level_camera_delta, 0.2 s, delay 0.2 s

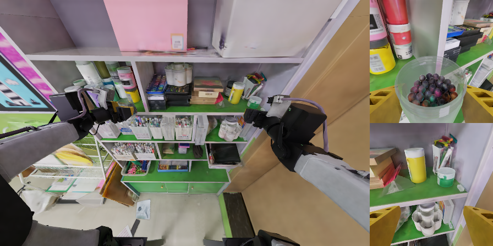R 335 268 368, 18 16 97, 98 1 -18, 82. L -270 276 412, 56 17 81, 82 -6 -56, 64. Camera 610, 1 67 74, 100 -1 0

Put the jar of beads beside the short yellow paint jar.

R500500500 L453492508505507502487
